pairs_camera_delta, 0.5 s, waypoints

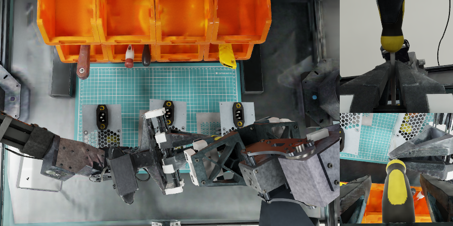R 80 49 471, -21 -1 98, -94 27 -20, 55. L 65 49 534, 96 -24 -15, 25 97 8, 3. Camera 806, 2 -16 -99

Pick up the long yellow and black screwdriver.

R: position x=+0 y=+0 z=+1 rotation rx=+0.2 ry=-0.1 rz=+0.0 grip=-40 | L: rotation rx=+0.0 ry=-0.1 rz=+0.0 grip=-3
